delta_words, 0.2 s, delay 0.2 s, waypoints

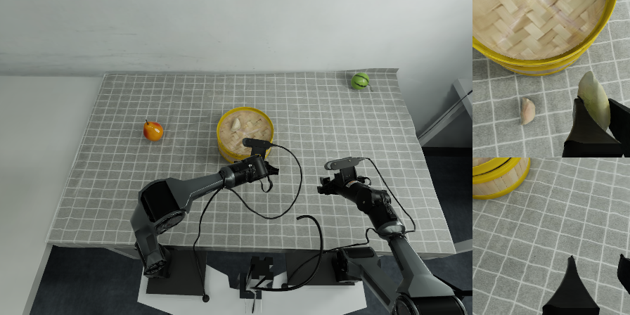R 295 811 351, -16 79 60, 97 1 25, 45. L 59 833 405, 9 90 43, 98 0 -20, 24. Camera 942, -1 88 47, 100 1 0

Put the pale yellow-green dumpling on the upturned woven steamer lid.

R near 1 tipaway 0 open 1 L left 3 up 3 near 2 tipleft 1 close 24
